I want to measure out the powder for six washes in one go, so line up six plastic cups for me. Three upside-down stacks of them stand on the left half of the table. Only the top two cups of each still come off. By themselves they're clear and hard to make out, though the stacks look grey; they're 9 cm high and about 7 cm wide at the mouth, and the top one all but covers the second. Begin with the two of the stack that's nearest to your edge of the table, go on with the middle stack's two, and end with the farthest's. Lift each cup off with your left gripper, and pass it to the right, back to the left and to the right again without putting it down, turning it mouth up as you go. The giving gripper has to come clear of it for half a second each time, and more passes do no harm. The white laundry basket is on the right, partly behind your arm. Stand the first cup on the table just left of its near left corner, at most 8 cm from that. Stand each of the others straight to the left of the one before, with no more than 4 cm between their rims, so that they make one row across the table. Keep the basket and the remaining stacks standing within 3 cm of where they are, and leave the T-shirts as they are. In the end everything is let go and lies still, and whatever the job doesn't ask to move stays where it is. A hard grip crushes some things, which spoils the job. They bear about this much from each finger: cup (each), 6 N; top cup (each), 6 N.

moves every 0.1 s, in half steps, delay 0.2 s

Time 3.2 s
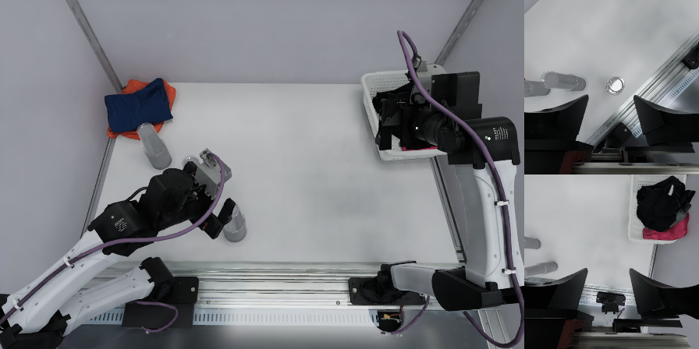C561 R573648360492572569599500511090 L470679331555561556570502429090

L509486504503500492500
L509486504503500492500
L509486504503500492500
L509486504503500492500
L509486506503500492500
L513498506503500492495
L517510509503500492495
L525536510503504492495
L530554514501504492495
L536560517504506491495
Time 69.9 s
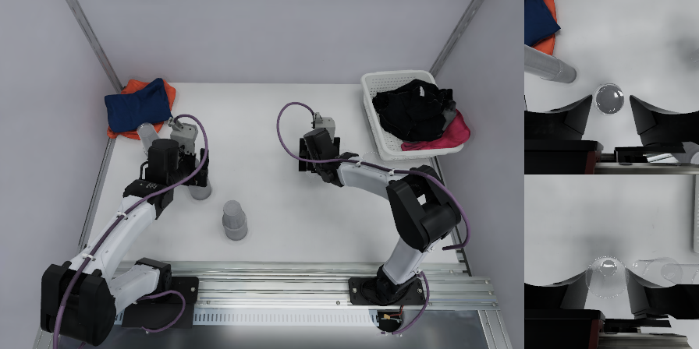C561 R540720388501570571600498500072 L448699369520559578597499477072

R503514492 L494506499500498502495
R503500492 L494508499498498502495
R503488492 L494510497497498504495
R502462490 L494508497497498504495
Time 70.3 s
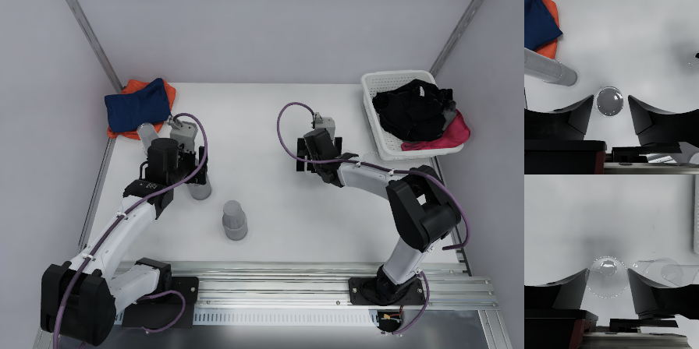C561 R540721388501570571600498501082 L448698370520558579597499477065

R502438490 L494508497497498504495
R499398494500500510500 L492508497498498502495
R494364497505500519500 L494508497498498502495
R491370494505502540507 L494508497498500502495
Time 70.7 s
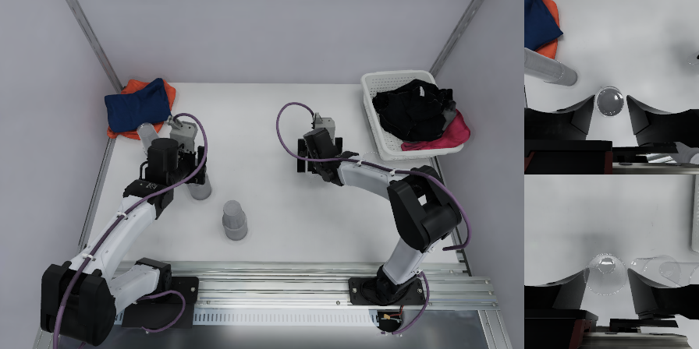C561 R540718387502572569600496501082 L448698370519558579597499477059

R490392490504502560507 L494508497498500502495
R487420483499502573505 L494510497497500504495
R477434480498500581500 L494508497497498504495
R466442476497498587500 L494510497497498504495
